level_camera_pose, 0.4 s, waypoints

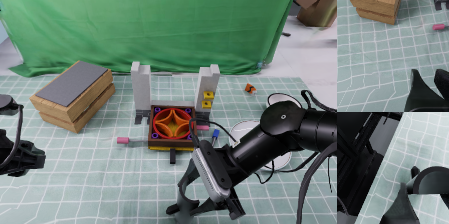R 56 403 151, -62 75 -22, -35 -1 94, 52. L -247 333 197, 6 85 52, 99 1 -12, 27. Camera 517, 2 73 69, 100 -3 0
R514601288438575478465499594052 L438583299506585552599501488027

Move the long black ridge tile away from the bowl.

R514601288437575478466499594080 L438583299506585552599501488026
